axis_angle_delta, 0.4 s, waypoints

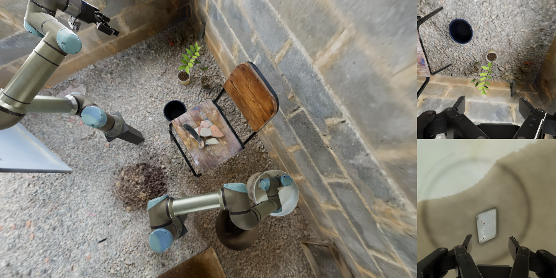R 732 -554 99, -19 3 -98, -75 64 17, 63. L 373 610 873, 49 0 -87, -2 100 -1, 87. Camera 387 -241 1620, 10 16 -98, 84 -54 -1

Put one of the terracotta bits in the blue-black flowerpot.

right position: -1.2 1.7 17.6; rotation: -0.21 -0.77 -0.61 3.7; gripper: 6.3
left gripper: 8.8
